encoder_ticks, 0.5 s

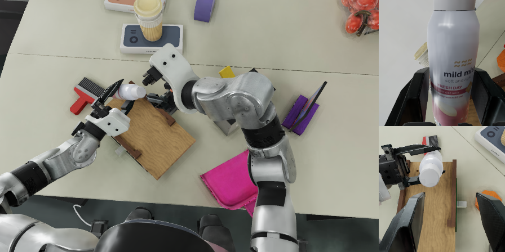R joints -84 -16 14 13 75 92 -15, 326 81 212, 33 69 -64, 86 -51 -11, 49. L joints -26 77 -52 -10 -21 -17 29, 350 164 143, 92 -39 2, -27 -66 -70, 36. Camera 70 -22 728, 34 6 -94, 16 -99 0
1097,1869,2212,2199,2907,3097,1875,49,1757,2930,1461,1933,1814,1855,2384,36

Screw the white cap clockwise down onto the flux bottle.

1483,1713,2038,1873,3101,2926,1679,50,1852,2895,1514,2057,1670,1708,2480,0
